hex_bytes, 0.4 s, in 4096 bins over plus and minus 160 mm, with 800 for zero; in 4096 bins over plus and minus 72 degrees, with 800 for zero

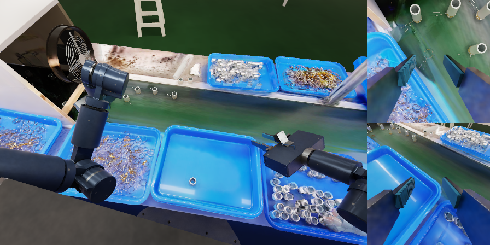R 275 554 280, -41 64 65, 85 0 53, 48. L -339 609 446, -29 92 26, 66 0 75, 46. Base. Head 14 57. Camera 675, 1 85 53, 100 -1 0

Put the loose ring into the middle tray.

8008008008008008007DF8007F39BF7FD8027FE7C6800800800800800
